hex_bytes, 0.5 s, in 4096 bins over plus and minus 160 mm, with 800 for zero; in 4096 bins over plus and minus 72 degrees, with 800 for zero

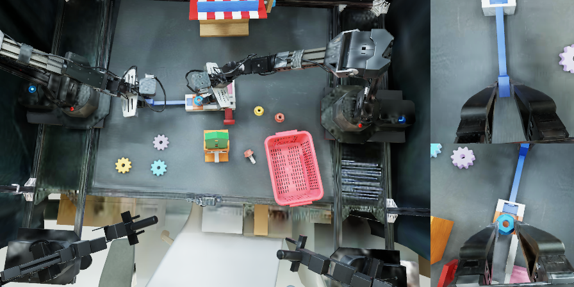R -53 983 331, -65 74 -19, -30 -2 96, 21. L -232 1008 327, 44 90 1, 3 0 -100, 16. Camera 1048, 0 98 18, 100 0 0

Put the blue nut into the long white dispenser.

7FC7FE802800800800D6280A7FE7FD800800800E3A
